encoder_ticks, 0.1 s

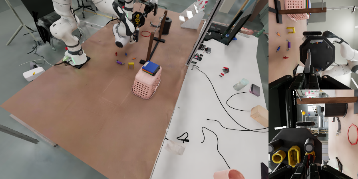R joints 5 17 26 -138 114 107 -69, 371 -39 256, -3 100 2, 0 2 -100, 8. L joints -6 -2 -15 -151 -105 106 60, 368 144 288, 3 -99 -10, 0 -10 100, 6. Camera 861 -1149 871, -22 54 -81, 89 44 6
2104,2245,2345,475,3342,3270,1258,8,1982,2030,1874,331,850,3254,2733,6

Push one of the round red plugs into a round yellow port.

2112,2254,2349,486,3349,3276,1255,0,1981,2030,1875,332,850,3254,2733,0
